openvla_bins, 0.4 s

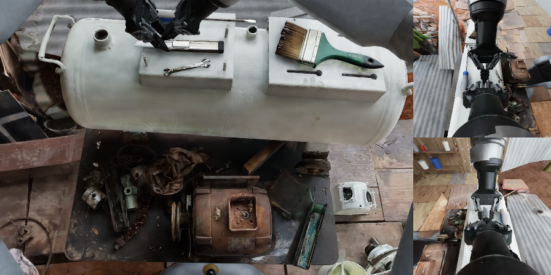R -94 -215 732, -64 26 72, 5 -92 38, 0. L -87 -209 747, 48 36 80, -5 92 -38, 30. Camera 1013, 0 -38 -92

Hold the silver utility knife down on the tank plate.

132 134 140 128 127 128 0 128 128 128 128 128 128 0
